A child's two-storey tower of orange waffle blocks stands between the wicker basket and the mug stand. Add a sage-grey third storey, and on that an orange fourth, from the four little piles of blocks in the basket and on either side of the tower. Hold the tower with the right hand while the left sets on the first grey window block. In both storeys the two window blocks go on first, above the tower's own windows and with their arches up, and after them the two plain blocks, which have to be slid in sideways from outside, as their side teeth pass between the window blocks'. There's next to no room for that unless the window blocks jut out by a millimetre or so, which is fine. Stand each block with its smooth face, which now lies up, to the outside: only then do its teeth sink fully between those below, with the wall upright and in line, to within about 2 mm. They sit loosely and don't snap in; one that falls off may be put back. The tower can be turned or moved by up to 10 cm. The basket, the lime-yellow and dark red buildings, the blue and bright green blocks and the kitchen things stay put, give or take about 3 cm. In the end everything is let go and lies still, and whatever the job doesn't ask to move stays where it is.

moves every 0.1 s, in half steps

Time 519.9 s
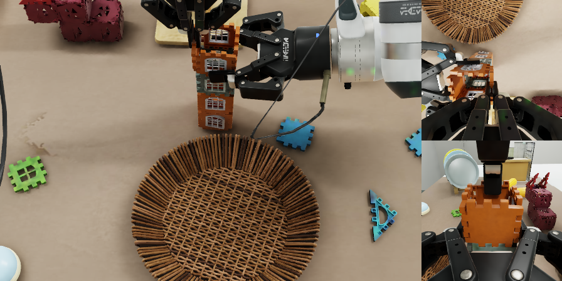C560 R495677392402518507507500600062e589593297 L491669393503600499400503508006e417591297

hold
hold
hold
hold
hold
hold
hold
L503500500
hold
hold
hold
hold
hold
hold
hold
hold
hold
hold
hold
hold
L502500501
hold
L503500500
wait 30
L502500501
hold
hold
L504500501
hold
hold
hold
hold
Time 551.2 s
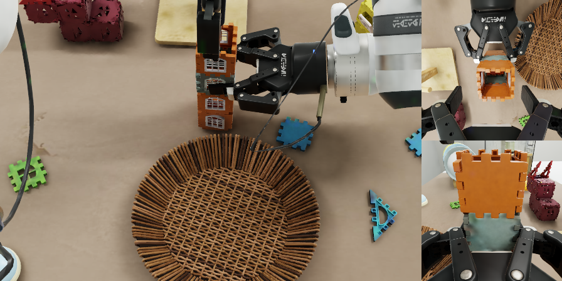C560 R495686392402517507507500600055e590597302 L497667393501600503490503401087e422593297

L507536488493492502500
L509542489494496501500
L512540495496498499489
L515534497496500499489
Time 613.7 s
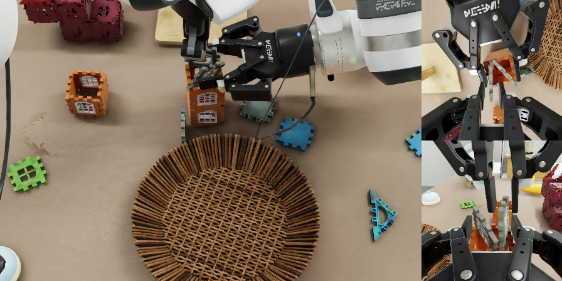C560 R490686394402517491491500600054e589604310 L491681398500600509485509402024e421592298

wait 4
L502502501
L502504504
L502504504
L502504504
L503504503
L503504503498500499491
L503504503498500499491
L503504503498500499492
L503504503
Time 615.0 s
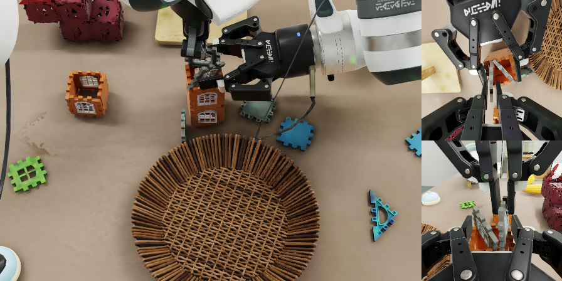C560 R490686394402517491491500600054e589604310 L491681398500600509485509401015e421592298

hold
hold
hold
L503496500
L503496500
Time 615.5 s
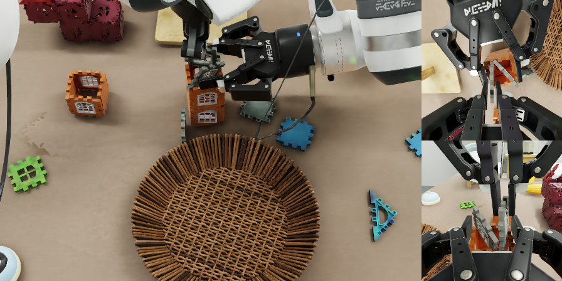C560 R490686394402517491491500600054e589604310 L491682398500600509485509401015e421592298

hold
L503498500500500500494
L501500498499500502494
L501500498499500502494
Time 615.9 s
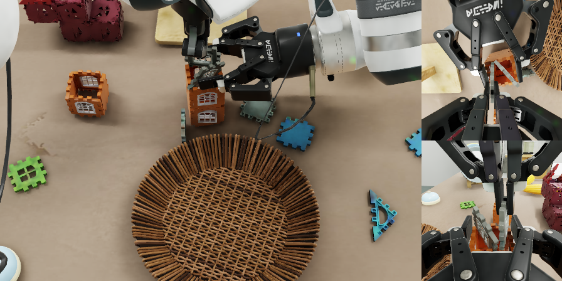C560 R490686394402517491491500600054e589604310 L492681398500600509486509401009e421592298

hold
hold
hold
L498500496
L498500496
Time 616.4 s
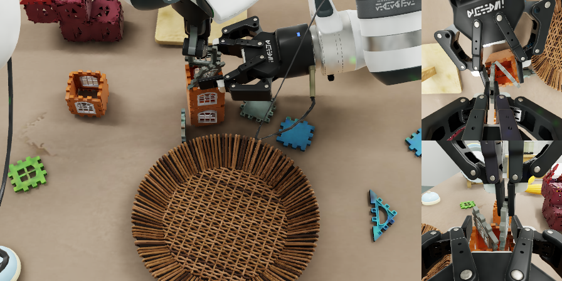C560 R490686394402517491491500600054e589604310 L492682398500600509486509401009e421593298

L498500496
hold
L500500497500500500491
L500500500500500500491
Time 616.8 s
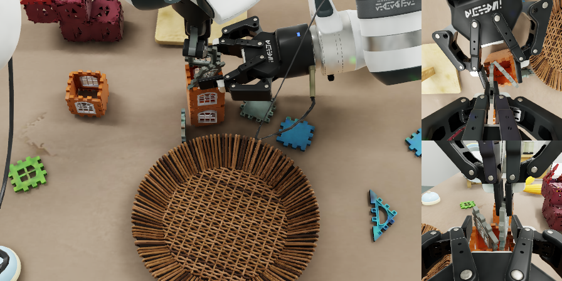C560 R490686394402517491491500600054e589604310 L492682398500600509485508401007e421593298

L500500500500500500492
L500500500500500500494
L500500500500500500494
L500500500500500500494
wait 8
L500498500
hold
L500496500
L500496500
L500496500
L498496499
L498494499
L498492499
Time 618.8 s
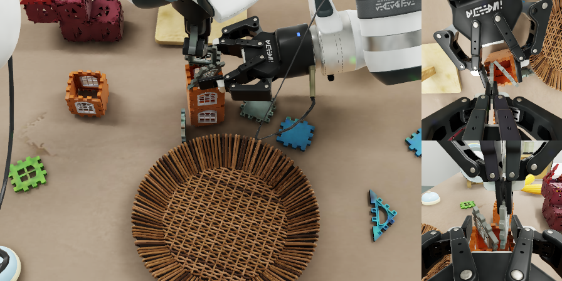C560 R490686394402517491491500600054e589604310 L492681398500600509486508401006e421593298

L498490499
L498490499
L498490499
L500490497
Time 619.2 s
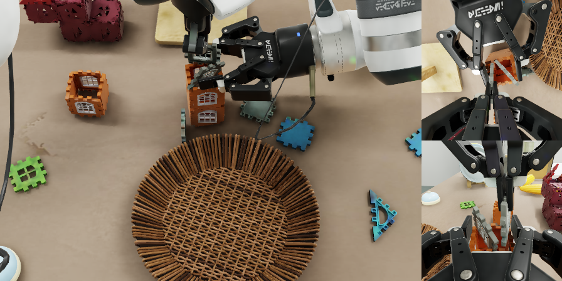C560 R490686394402517491491500600054e589604310 L492680398500600509486508401006e421593298

L500492497
L500494497
L498496496
L498496496
L498496496
L498496496
L498496496
L498496496
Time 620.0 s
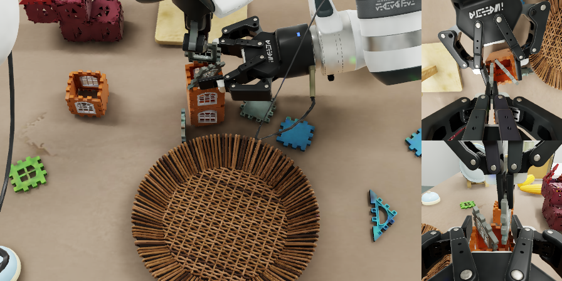C560 R490686394402517491491500600054e589604310 L492679398500600509486509401006e421593298

L500498497
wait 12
L499496502
L497494500
L497488500
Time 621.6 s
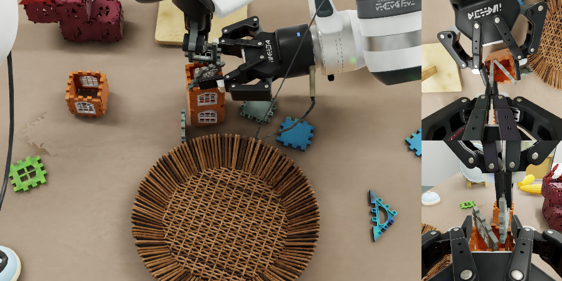C560 R490686394402517491491500600054e589604310 L492679398500600509485508401006e421592298

L496484499
L494476501
L493468499
L492460501
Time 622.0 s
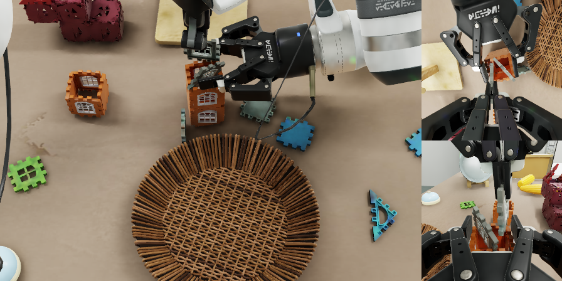C560 R490686394402517491491500600054e589604310 L491676397500600509485509401006e420592297

L492456501
L492456504
L490458502
L478468498
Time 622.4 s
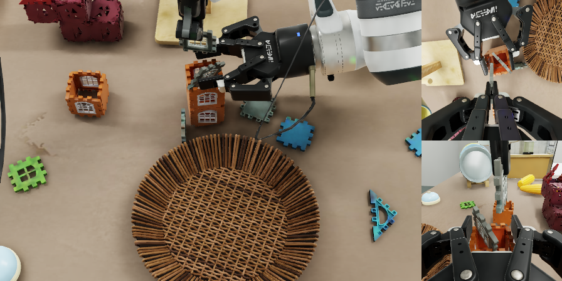C560 R490686394402517491491500600054e589604310 L490670397500600509485509401006e419590295

L465476492
L443486478497498500494
L424494466
L433498468
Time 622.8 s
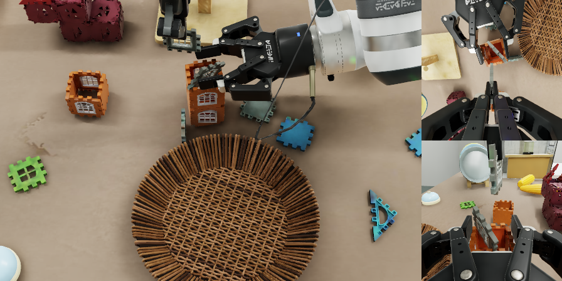C560 R490686394402517491491500600054e589604310 L483668394500600507486507401006e416588291

L427498463497496500494
L424498460496496499494
L436500467
L429502467496496499494
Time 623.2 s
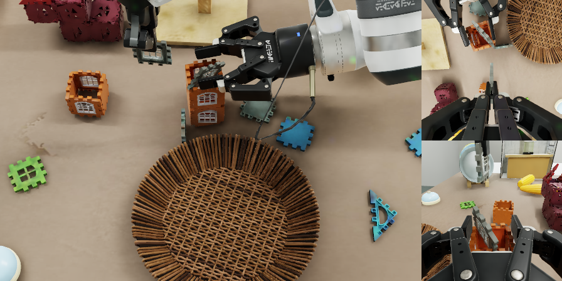C560 R490686394402517491491500600054e589604310 L473668389499600504487504401006e412584284

L423502464496496499494
L435504469
L433514468496496499494
L433526468
